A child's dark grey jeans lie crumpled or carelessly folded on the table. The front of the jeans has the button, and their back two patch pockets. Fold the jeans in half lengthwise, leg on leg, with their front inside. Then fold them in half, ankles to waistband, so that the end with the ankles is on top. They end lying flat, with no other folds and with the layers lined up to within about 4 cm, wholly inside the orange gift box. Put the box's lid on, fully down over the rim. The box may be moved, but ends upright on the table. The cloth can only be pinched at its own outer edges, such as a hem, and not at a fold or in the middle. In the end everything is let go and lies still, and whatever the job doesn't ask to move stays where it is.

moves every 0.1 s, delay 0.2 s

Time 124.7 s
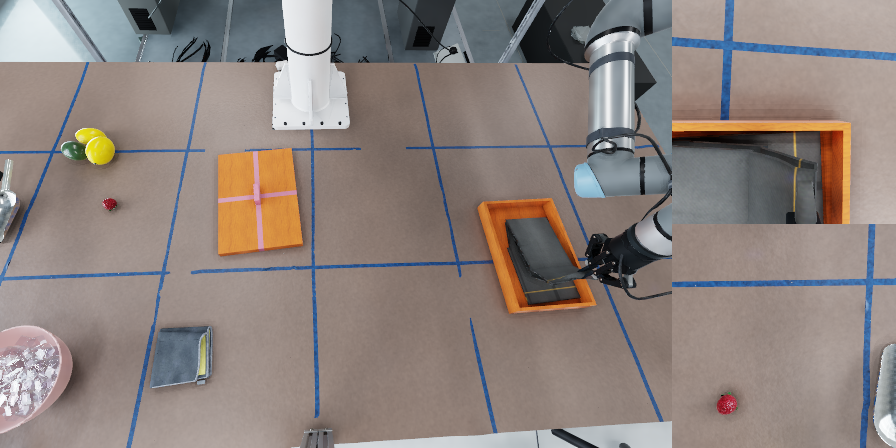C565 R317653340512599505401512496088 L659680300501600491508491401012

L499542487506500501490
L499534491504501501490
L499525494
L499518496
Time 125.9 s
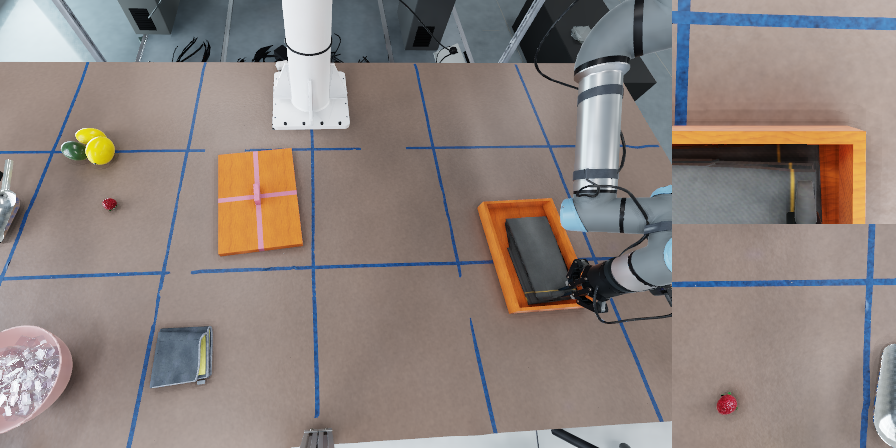C565 R317653340512599505401512496088 L659698295499600500508500400012

hold
hold
hold
hold
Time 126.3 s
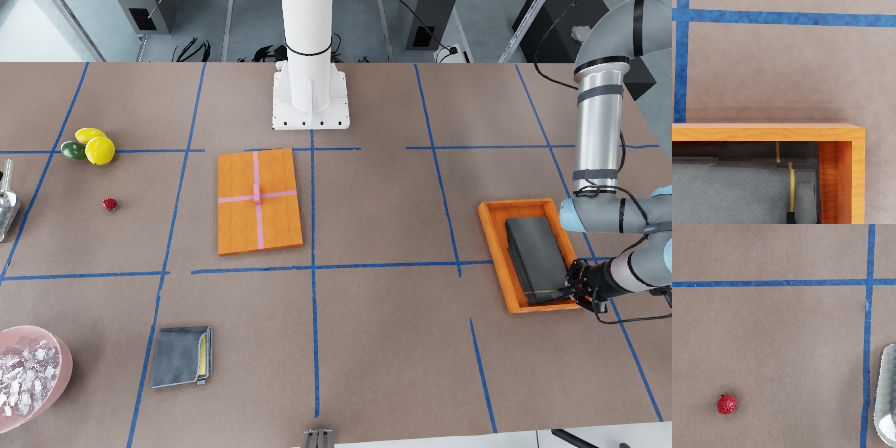C565 R317653340512599505401512496088 L659698295499600500508500400012

hold
L501500500500499499516
L501499500500499499516
L501498500500500499516
L501496500500500500516
L501489500500500500508
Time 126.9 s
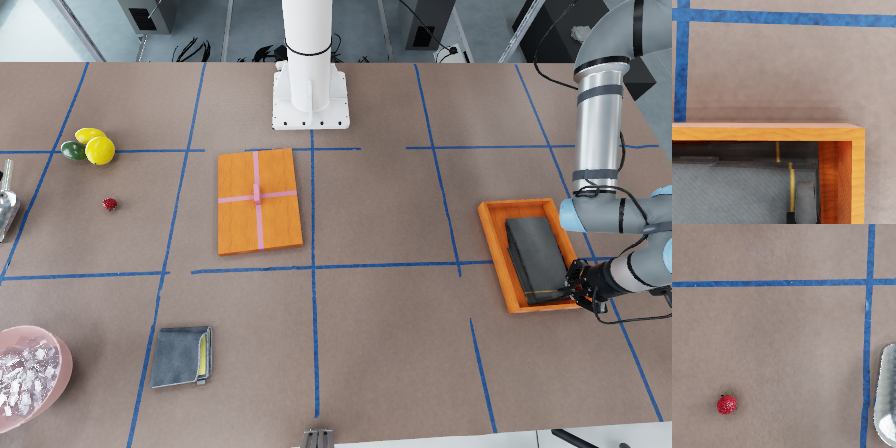C565 R317653340512599505401512496088 L659698295500600500508500400015

L501481501
L500470503500505500500
L499461506500509500500
L496458514500522500500
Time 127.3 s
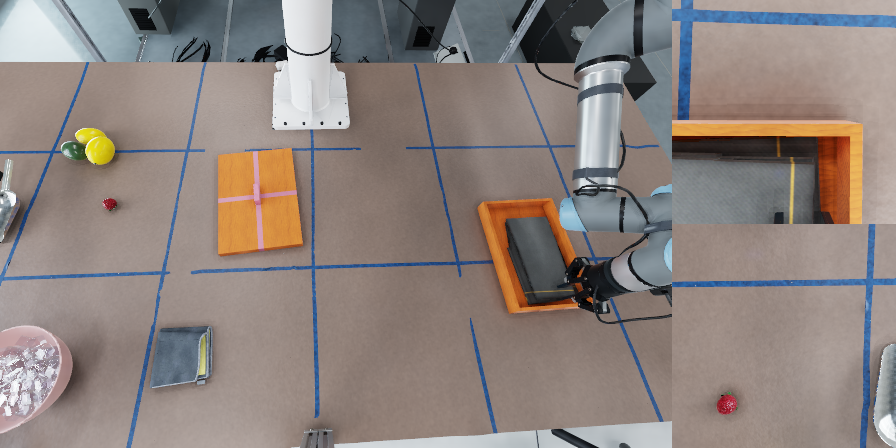C565 R317653340512599505401512496088 L658696295500600500508500400028

L493457521499533500500
L488462530499547500500
L484467537499559500500
L482472542500567500500
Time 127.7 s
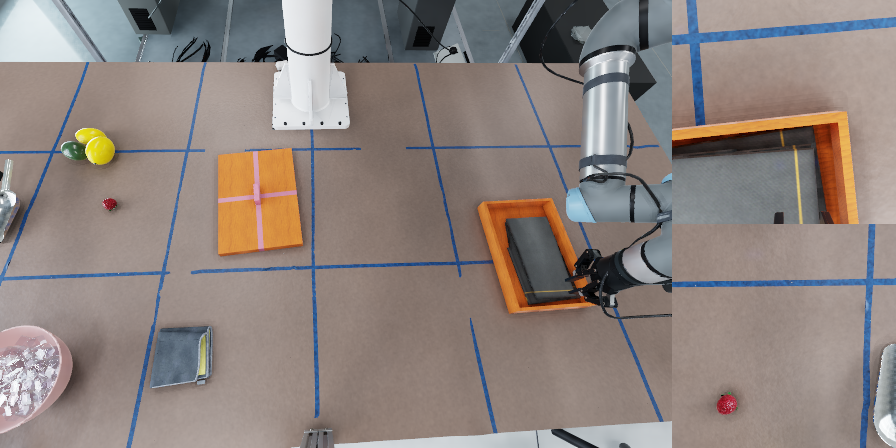C565 R317653340512599505401512496088 L657687297500600500492500400027

L480476546500573500500
L478480548500575500500
L477481549500576500500
L479483545500571500500
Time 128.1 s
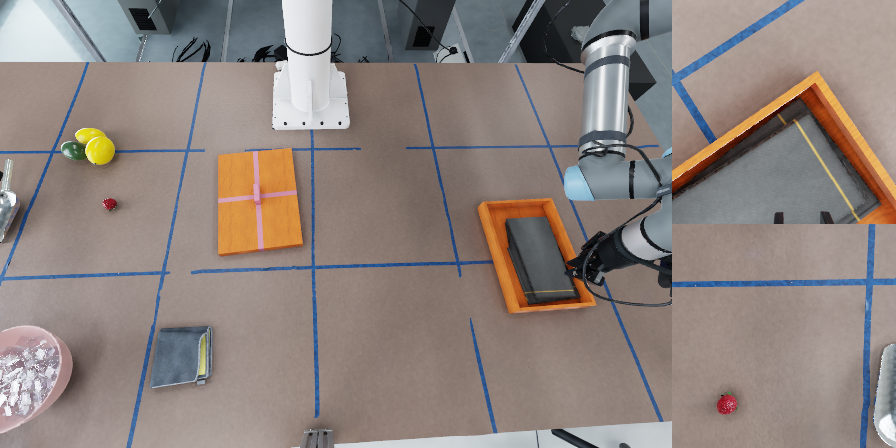C565 R317653340512599505401512496088 L653680307500600500443500418027

L481484541500565500500
L485488533500551500500
L489491526500540500500
L493494517500526500500
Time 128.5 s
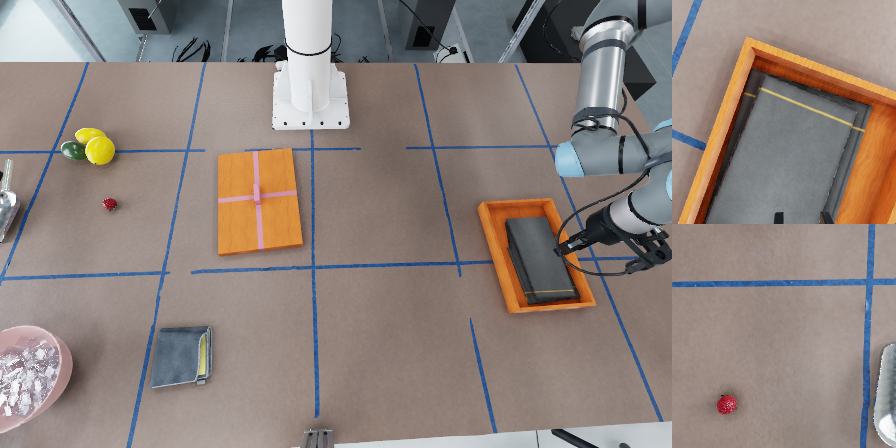C565 R317653340512599505401512496088 L648676317500600500407500464027

L496496510500515500500
L498498505500508500500
L499499503500504500500
hold
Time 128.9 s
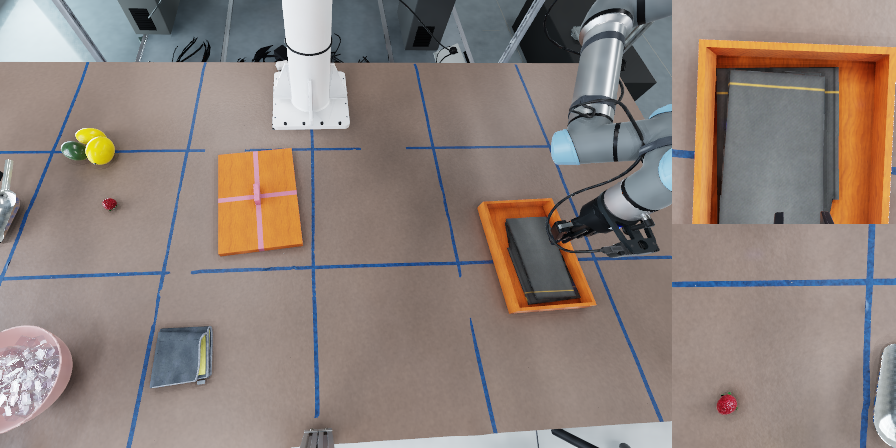C565 R317653340512599505401512496088 L645674322500600500401500489027

hold
hold
hold
hold
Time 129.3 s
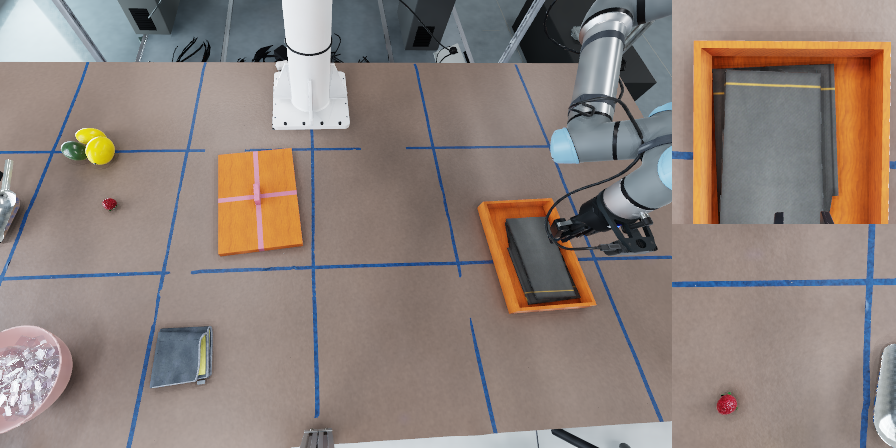C565 R317653340512599505401512496088 L645674323500600500400500491027

hold
L494500501500499500513
L487499502500499500513
L469497506500499500513
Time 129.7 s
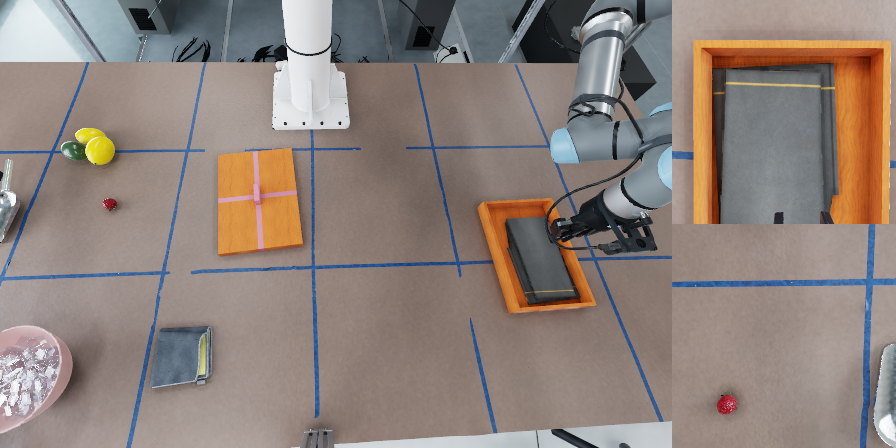C565 R317653340512599505401512496088 L645674323500600500400500492027

L453496509500499500513
L430494514
L412492517
L398491520500498500500
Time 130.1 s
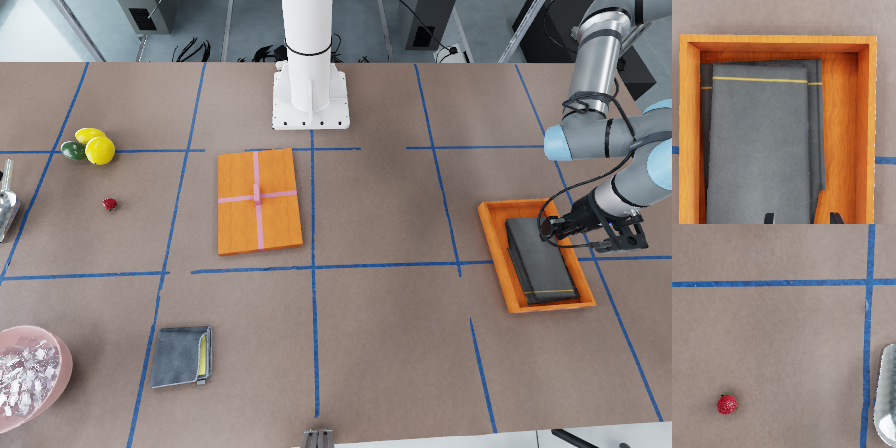C565 R317653340512599505401512496088 L639674324500600500400500491040

L390491522
L386490524
L384490524500498500500
L383490525
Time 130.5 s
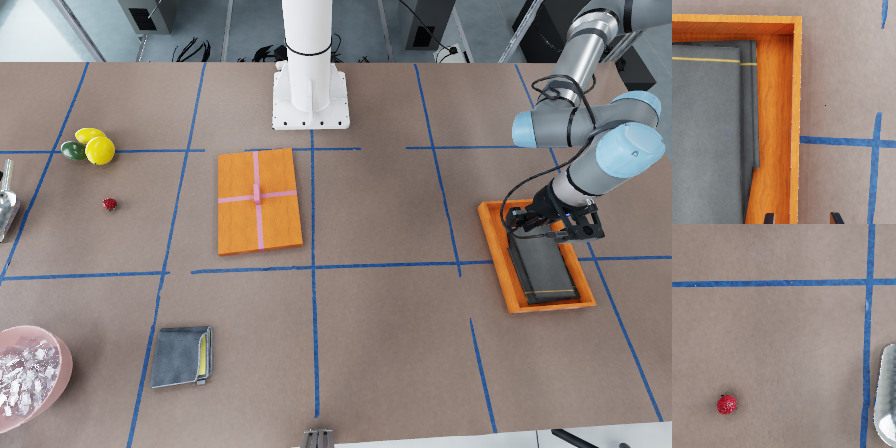C565 R317653340512599505401512496088 L617672329500600500401500490040

L383490525500498500500
L383490525
L382489525500497500500
L382491525
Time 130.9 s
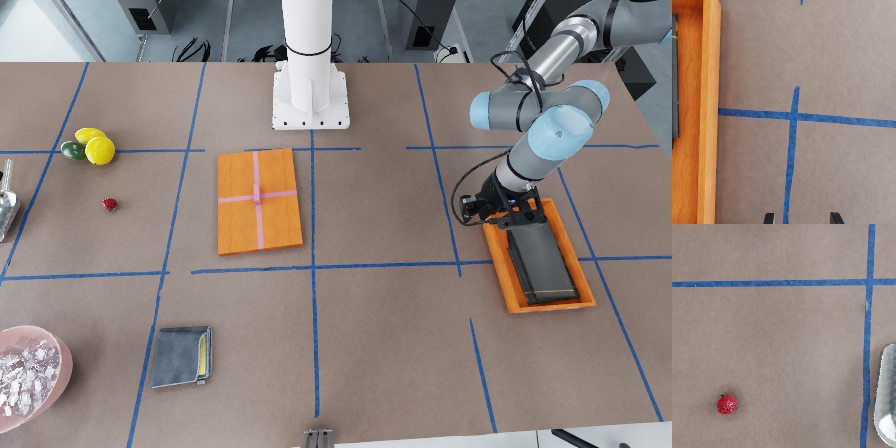C565 R317653340512599505401512496088 L589670334500600500401500488040

L382493525
L382497525
L382500525
L383505525
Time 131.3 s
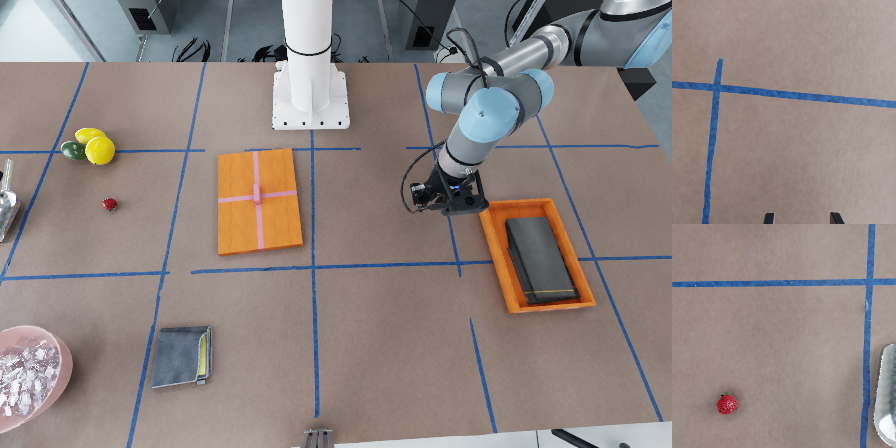C565 R317653340512599505401512496088 L561668340500600500401500487040

L383509525
L383511525
L383513525
L383513525
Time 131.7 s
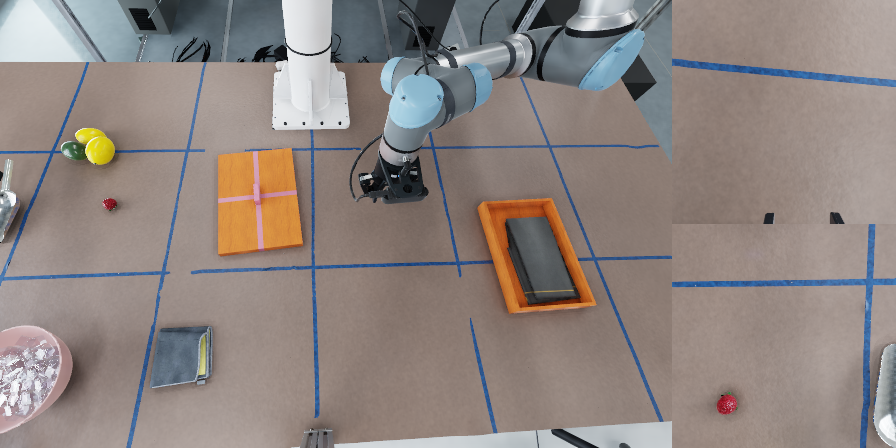C565 R317653340512599505401512496088 L533669346500600500401500486040

L383514525
L382514525
L382514525
L382513524
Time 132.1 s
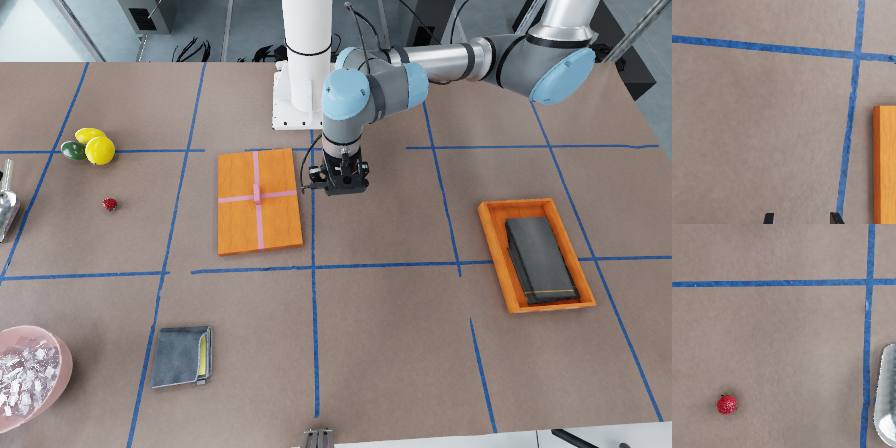C565 R317653340512599505401512496088 L506672352500600500401500486040

L383513524
L393512522
L403511521
L423508517
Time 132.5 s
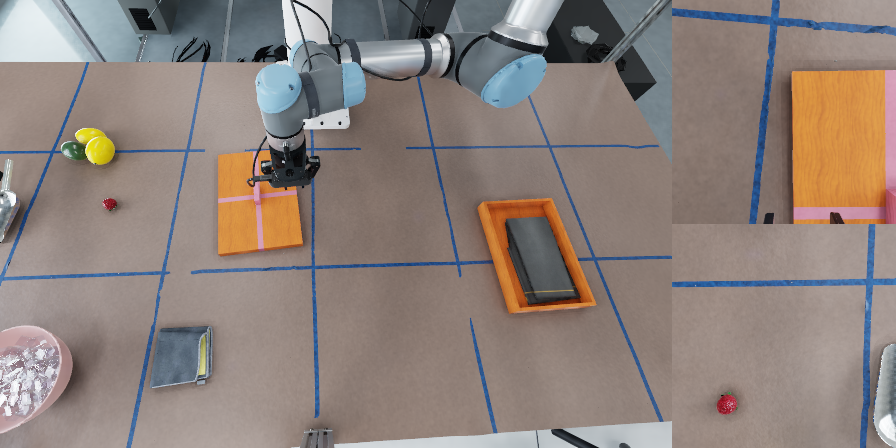C565 R317653340512599505401512496088 L478676357500600500401500486040

L440506513
L460503508
L476501505
L486500502
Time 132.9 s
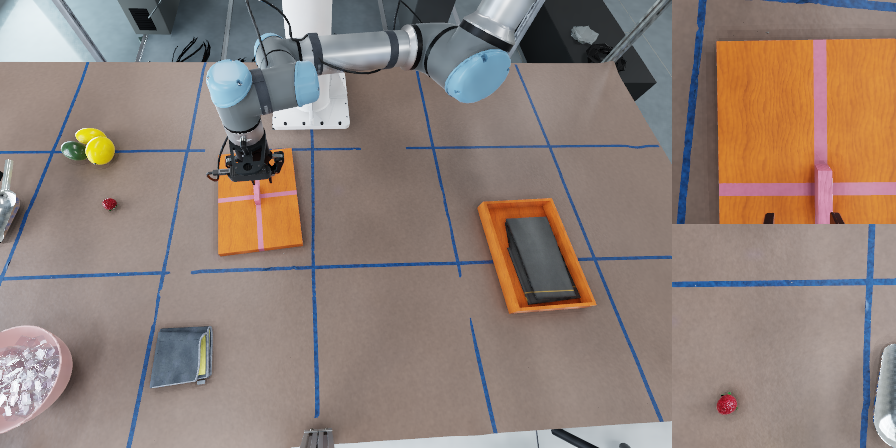C565 R317653340512599505401512496088 L458678362500600500401500486040

L493500501
L496499500
L497499500
L498499500
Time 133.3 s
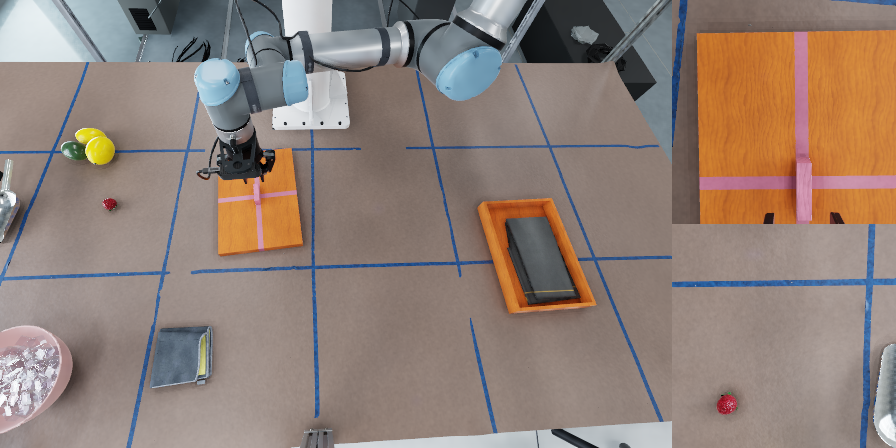C565 R317653340512599505401512496088 L454679363500600500401500486040

hold
hold
hold
hold
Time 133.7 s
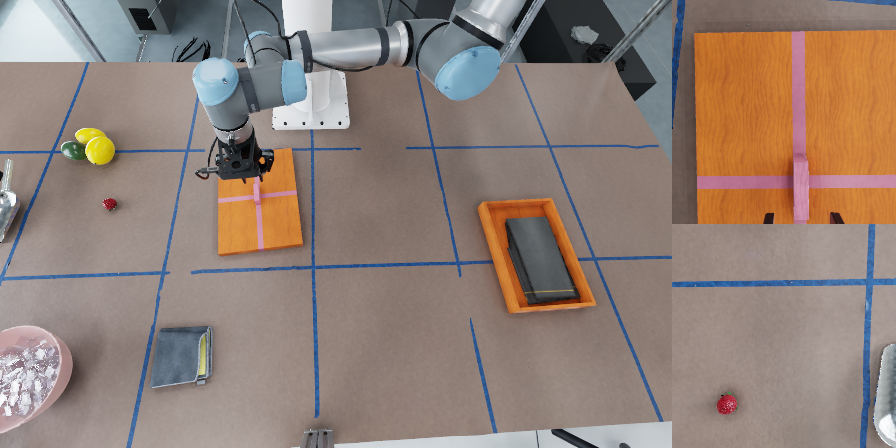C565 R317653340512599505401512496088 L453679363500600500401500486040

hold
L501505500
L501510500
L501524499500499500500
L502536498
L503545498
L504550498
L504547499
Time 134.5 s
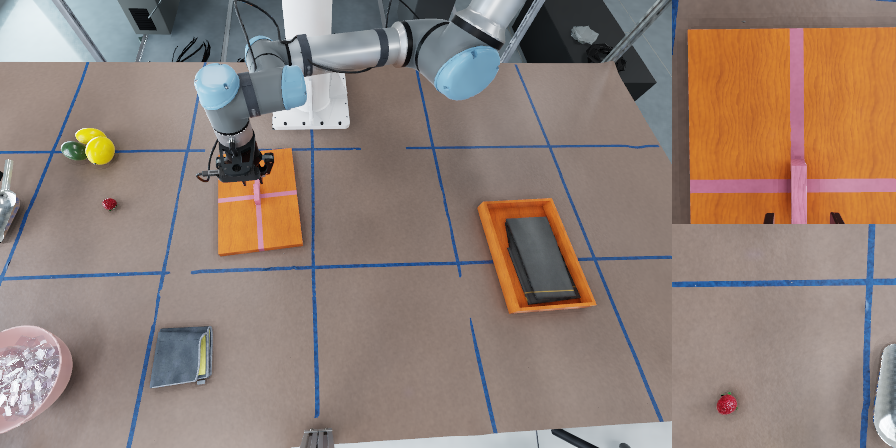C565 R317653340512599505401512496088 L453683362500600500401500486040

L503543500
L503534500
L503527500
L502517500
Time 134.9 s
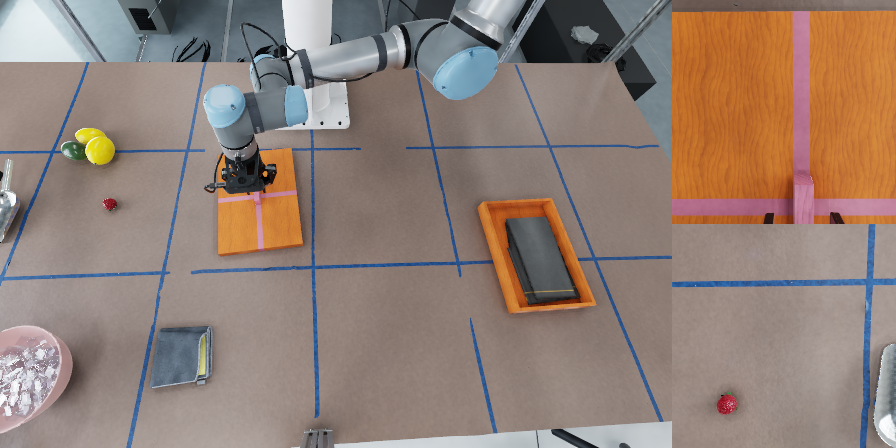C565 R317653340512599505401512496088 L453693362500600500401500485040

L501511500
L501506500
L500503500
hold
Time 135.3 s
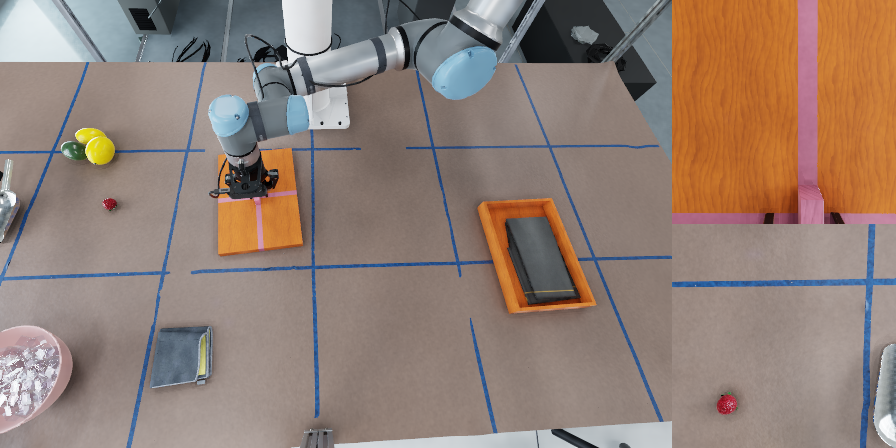C565 R317653340512599505401512496088 L454698362500600500401500485040

hold
hold
L500500500499499500460
L500500500499499500460
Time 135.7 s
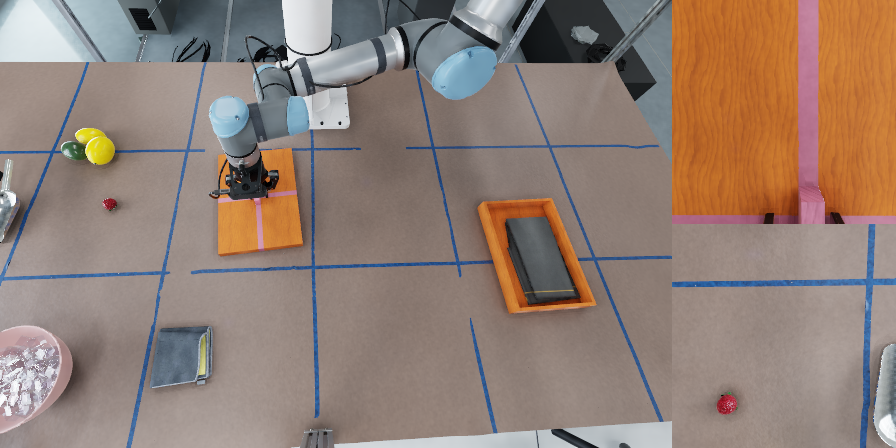C565 R317653340512599505401512496088 L454699362500600500401500485040

L500500500499500500460
hold
L501500500500500500473
L501500500500500500485
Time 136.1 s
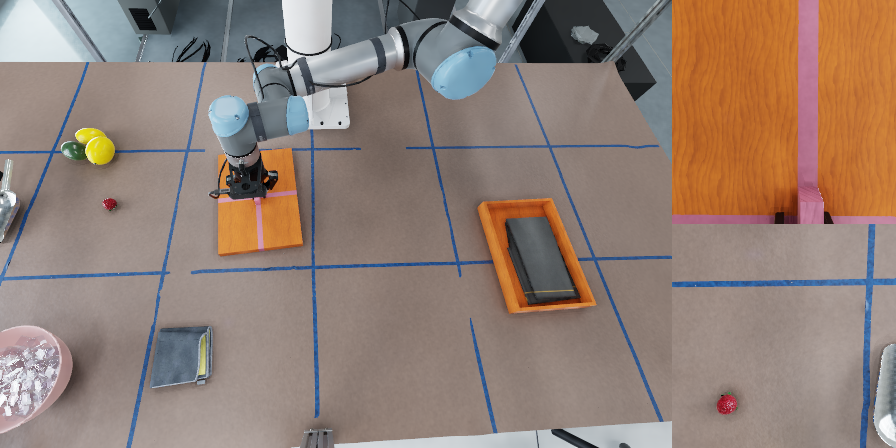C565 R317653340512599505401512496088 L454699362500600500401500485021

L502501500500500500485
L501501500501500500485
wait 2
L501497499
L501494499
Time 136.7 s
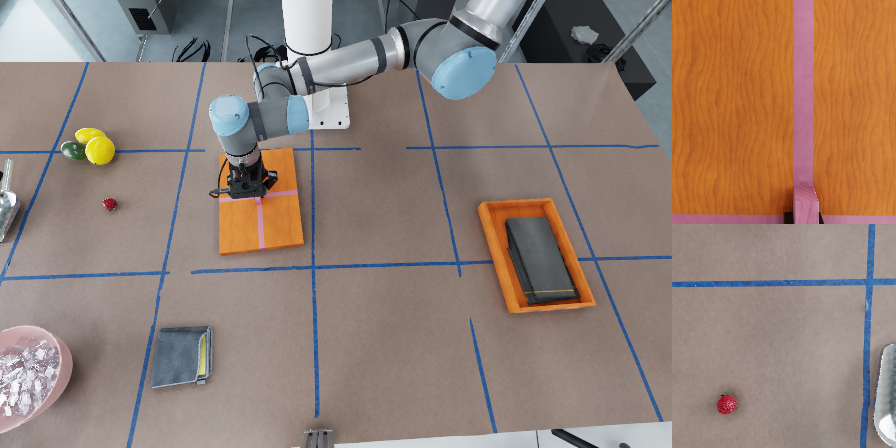C565 R317653340512599505401512496088 L454699362500600500401500485015

L504486498
L507478498
L516465495
L525455494
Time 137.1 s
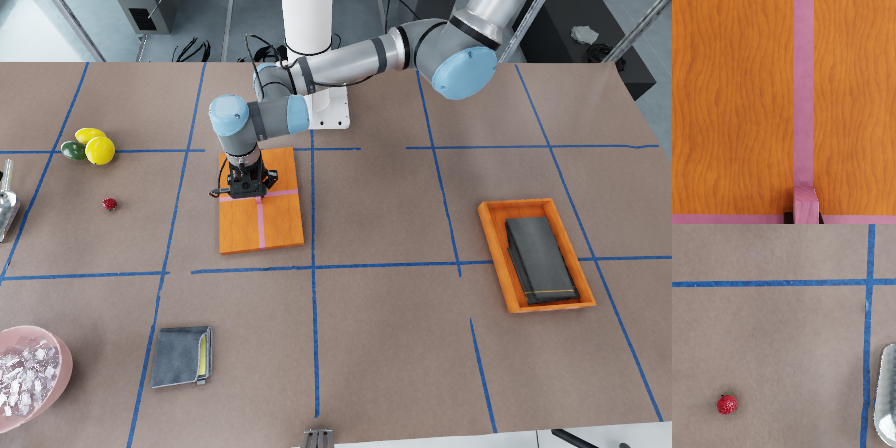C565 R317653340512599505401512496088 L454698363500600500401500485015

L540447491
L552443488
L568447485
L580452483
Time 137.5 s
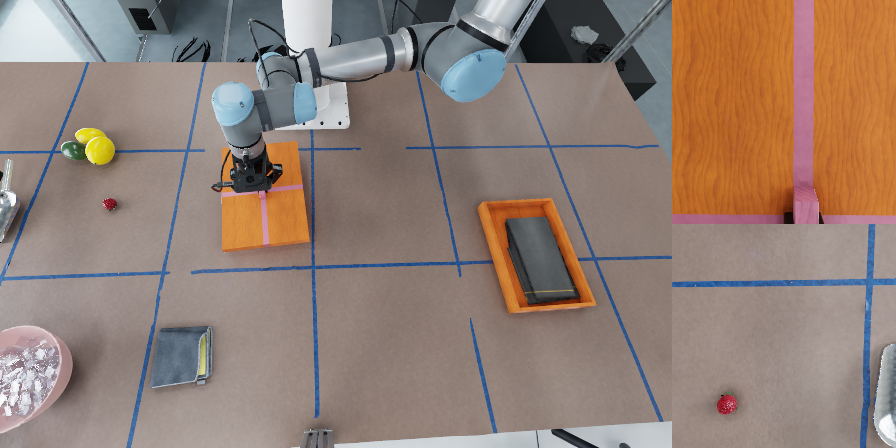C565 R317653340512599505401512496088 L459688362500600501401500485015

L593463481499501500490
L601472480
L608481479
L612487478499501499490
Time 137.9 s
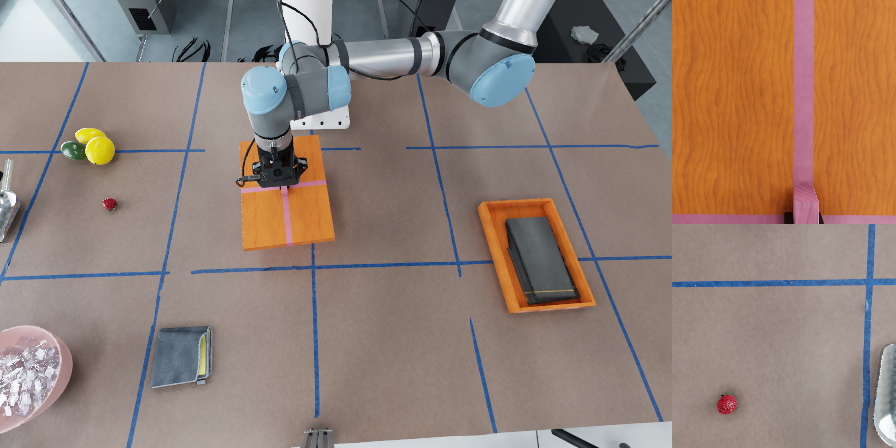C565 R317653340512599505401512496088 L477677358500600500401500485015

L615491478
L616493477499501499490
L617495477499502499490
L617495477
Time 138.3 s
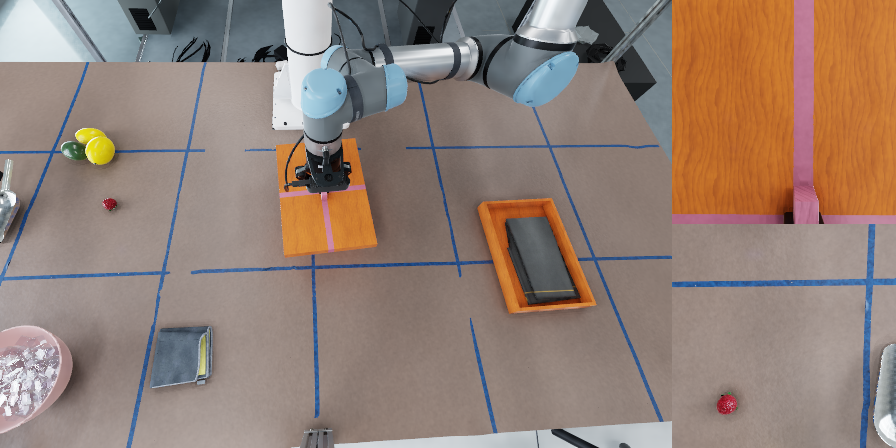C565 R317653340512599505401512496088 L504674353501600500401501486015

L617495477
L617495477499502499490
L617495477
L617496477
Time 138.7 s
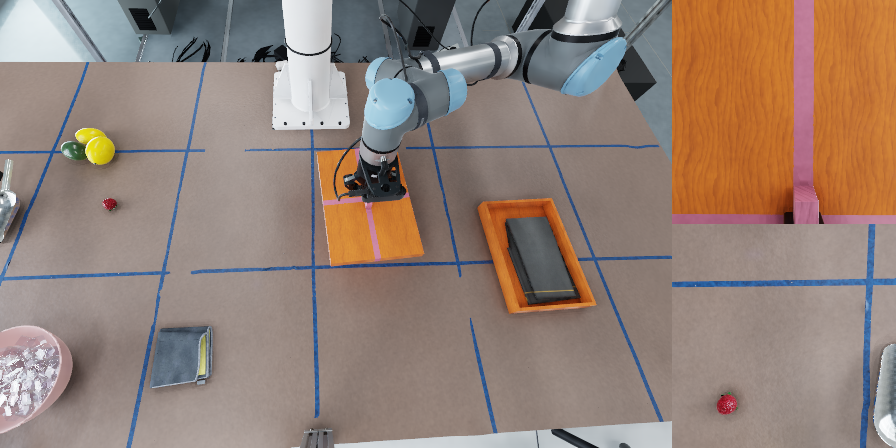C565 R317653340512599505401512496088 L532673347501600500401501488015

L617496477
L617496477500501499490
L617496477
L617496477499502499490
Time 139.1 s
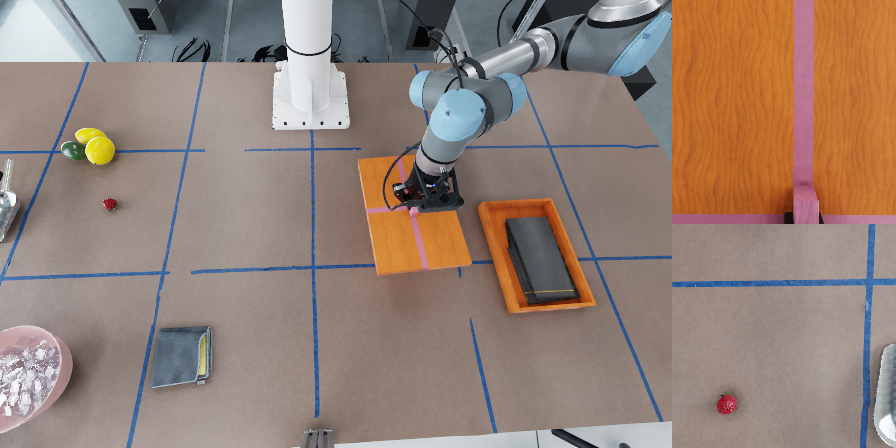C565 R317653340512599505401512496088 L560673342502600499401502489015

L617496477
L618497477
L616499478499502499490
L613501479
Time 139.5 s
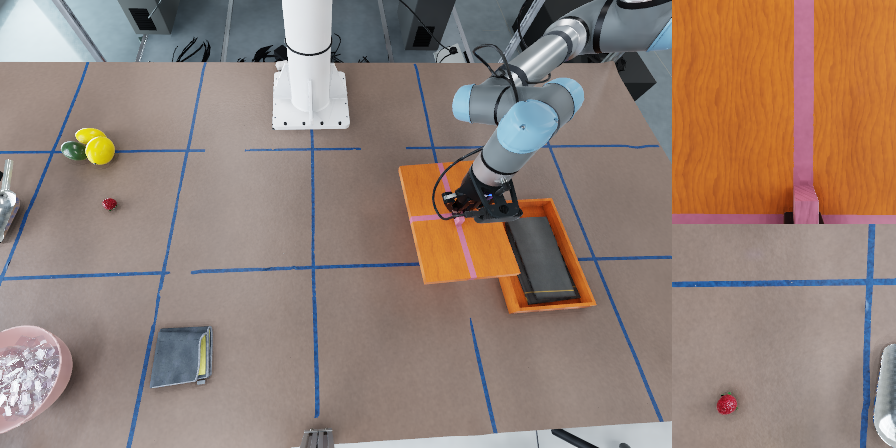C565 R317653340512599505401512496088 L588672337503600499401503490015

L607507480
L601512481
L590518483
L581524484
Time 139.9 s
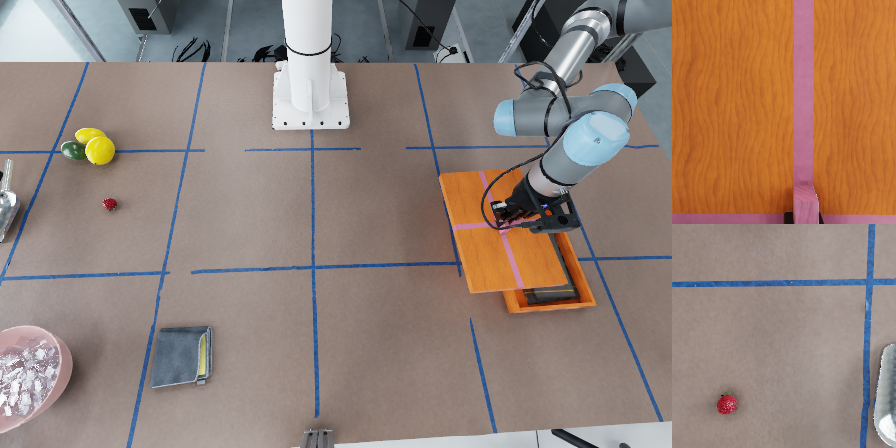C565 R317653340512599505401512496088 L615673331504600498400503491015

L567525487
L556525489
L542521492
L531517493
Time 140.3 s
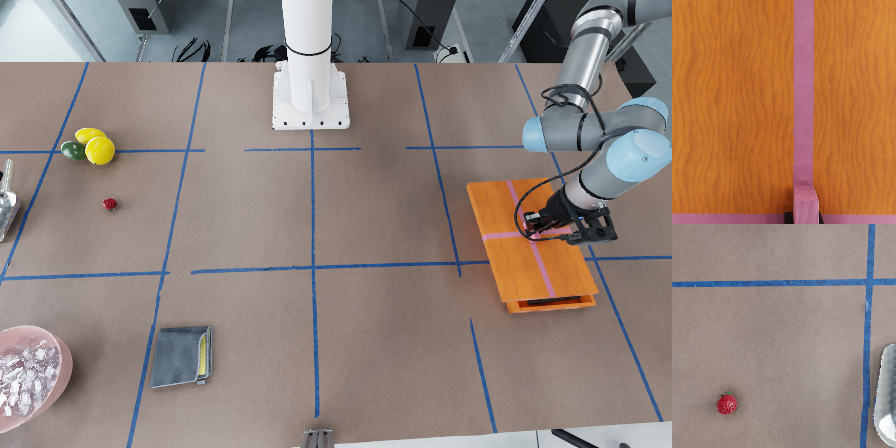C565 R317653340512599505401512496088 L634678328504600498400503492015

L520511495
L512506496
L507503497
L504501498
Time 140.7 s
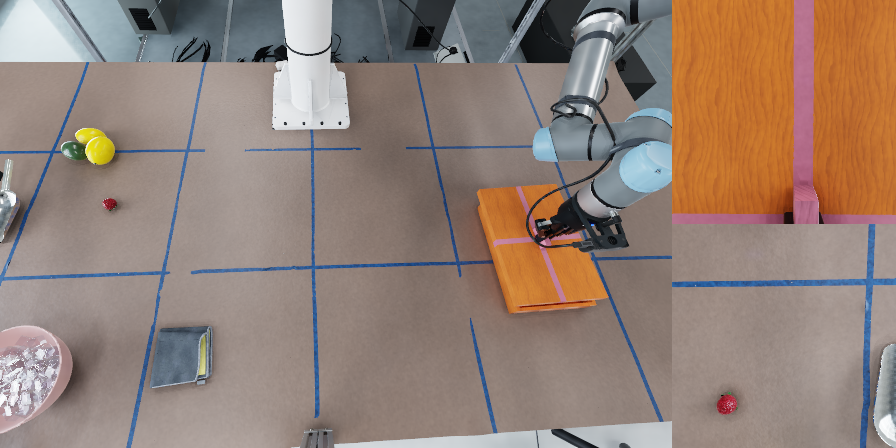C565 R317653340512599505401512496088 L643682326504600498400503492015

L502500498
hold
hold
hold
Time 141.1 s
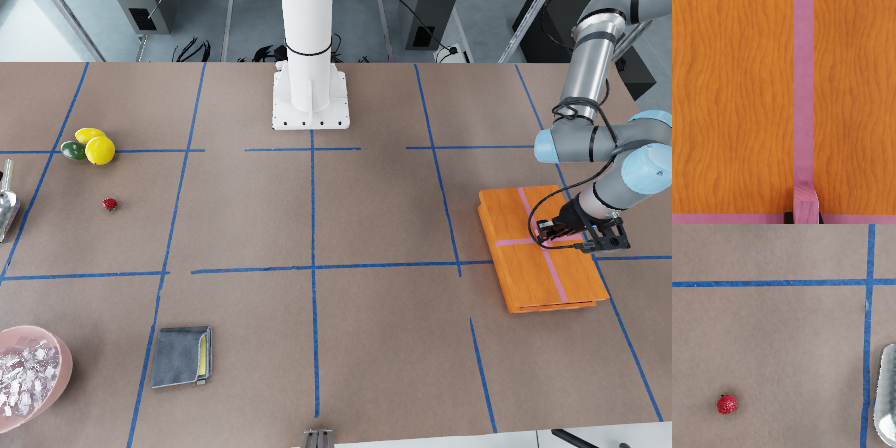C565 R317653340512599505401512496088 L644683326504600498400503492015

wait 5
L500504499
L501508498
L503513496500501499490
L505518494
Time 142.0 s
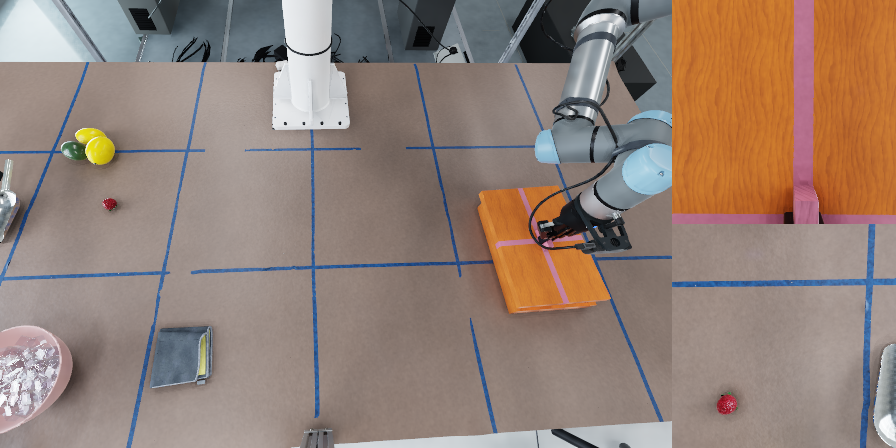C565 R317653340512599505401512496088 L644683326504600498400504491015

L507518492
L510515491
L510512491
L509510492501500501490
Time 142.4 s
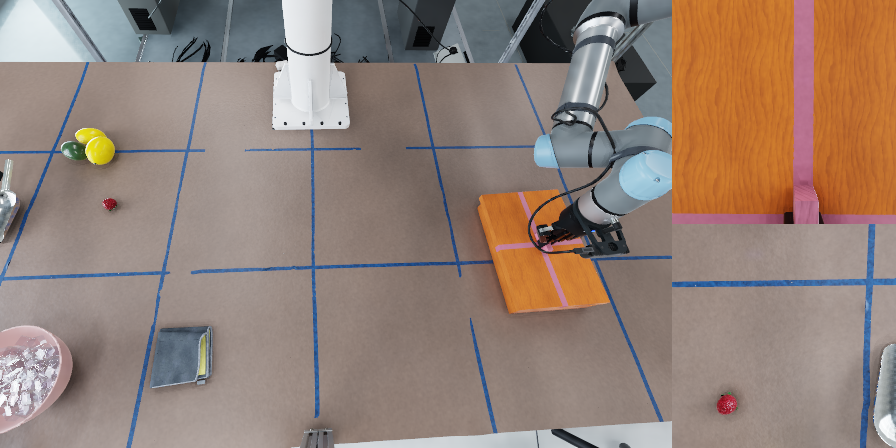C565 R317653340512599505401512496088 L645686324504600498400504492015

L506508495501500503490
L503508497502500504490
L501508499502500504490
L499508501502500503490
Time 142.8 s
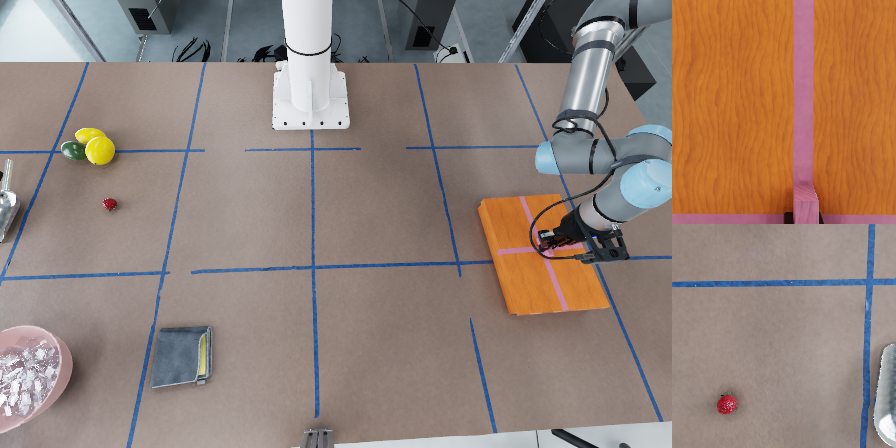C565 R317653340512599505401512496088 L647689322504600498400504492015

L499508501
L499508501
L499507501
L499507501
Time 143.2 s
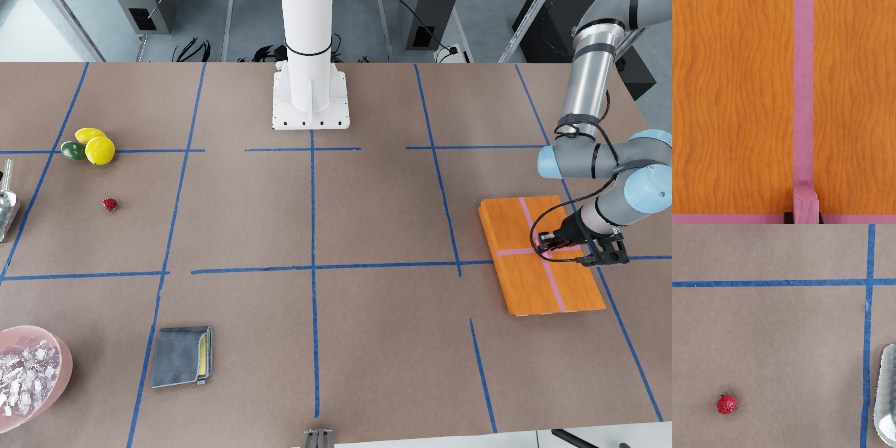C565 R317653340512599505401512496088 L648691322501600500400501492015

L499506501
L499504501
L499503501
L498502501
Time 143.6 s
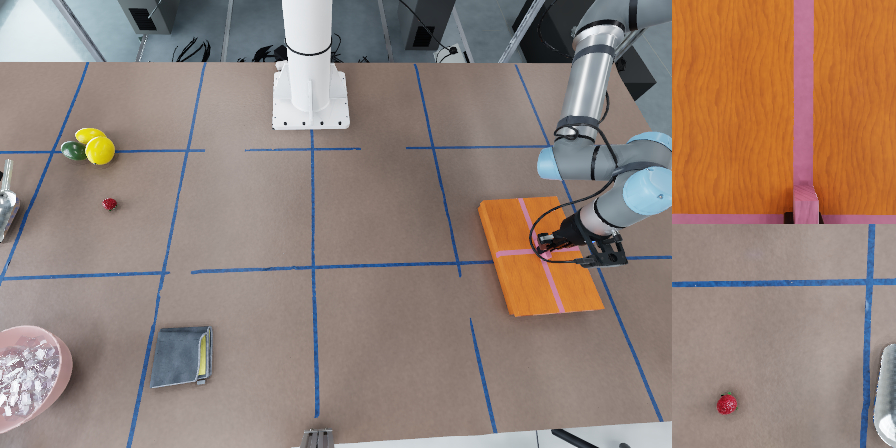C565 R317653340512599505401512496088 L648692322501600500400501492015

L498502502
L498502502
L499501501
hold
hold
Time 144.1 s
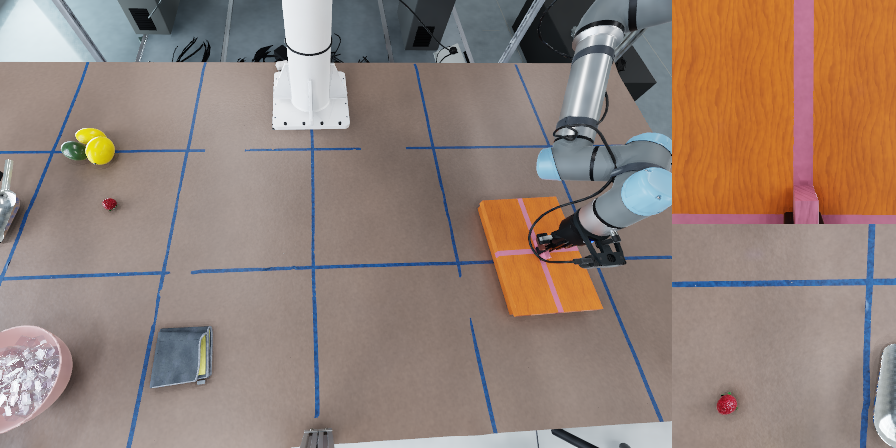C565 R317653340512599505401512496088 L647692322501600500400501492015

hold
L501500500500500500535
L501500500500500500535
L501498500500500500535
L501497500500500500535
